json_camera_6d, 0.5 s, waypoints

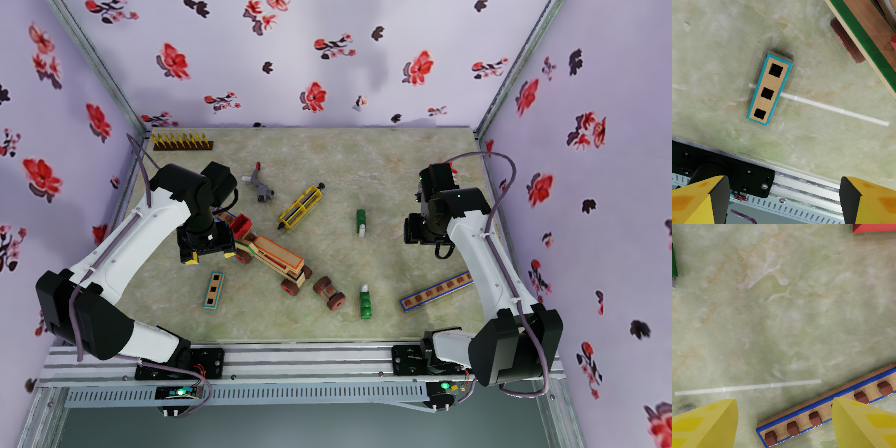R 210 30 848, 0 26 97, 100 3 -1, 48. L -282 72 797, -11 56 82, 95 -18 25, 57. Camera 912, 2 -48 -88
{"right": {"position": [0.210, 0.030, 0.848], "rotation": [0.032, -0.966, 0.256, 0.999, 0.030, -0.009], "gripper": 0.048}, "left": {"position": [-0.282, 0.072, 0.797], "rotation": [-0.290, -0.806, 0.516, 0.951, -0.181, 0.253], "gripper": 0.057}}

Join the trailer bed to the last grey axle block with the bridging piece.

{"right": {"position": [0.210, 0.031, 0.848], "rotation": [0.031, -0.966, 0.257, 1.000, 0.030, -0.009], "gripper": 0.048}, "left": {"position": [-0.322, 0.181, 0.874], "rotation": [0.080, -0.717, 0.693, 0.996, 0.084, -0.028], "gripper": 0.057}}
